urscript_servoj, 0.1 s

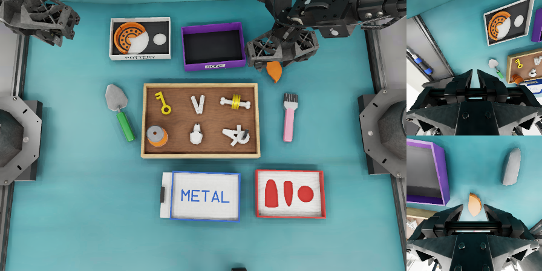R joints -33 13 33 0 43 49, 179 -178 19, 1 2 -100, 17 -99 -2, 57. L joints 45 -17 36 0 71 -30, 180 290 153, 0 0 -100, -25 -97 -1, 11. Camera -128 -3 673, 20 0 -98, -2 -100 0
servoj([-0.5707, 0.2268, 0.5675, -0.0073, 0.7542, 0.8507]) # right
rq_move(26) # right
servoj([0.7917, -0.2885, 0.6342, 0.0041, 1.2305, -0.5214]) # left
rq_move(210) # left

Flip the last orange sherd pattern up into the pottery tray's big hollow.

servoj([-0.5703, 0.2283, 0.5798, -0.0073, 0.7554, 0.8492]) # right
rq_move(27) # right
rq_move(211) # left
